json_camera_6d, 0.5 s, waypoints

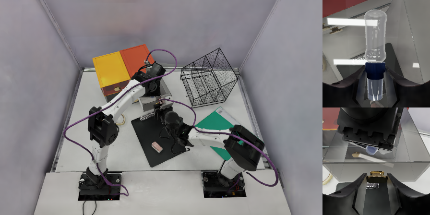R -13 -14 911, -37 -73 57, 93 -32 20, 35. L -47 -74 965, 0 -5 100, 100 -6 -1, 27. Camera 970, 0 -53 -85
{"right": {"position": [-0.013, -0.014, 0.911], "rotation": [-0.031, -0.601, -0.799, 0.927, -0.316, 0.201], "gripper": 0.035}, "left": {"position": [-0.047, -0.074, 0.965], "rotation": [-0.061, -0.997, -0.054, 0.998, -0.061, -0.007], "gripper": 0.027}}

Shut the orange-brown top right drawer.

{"right": {"position": [-0.013, -0.014, 0.911], "rotation": [-0.031, -0.601, -0.799, 0.927, -0.316, 0.201], "gripper": 0.000}, "left": {"position": [-0.042, -0.078, 0.972], "rotation": [-0.096, -0.987, -0.128, 0.994, -0.088, -0.060], "gripper": 0.041}}
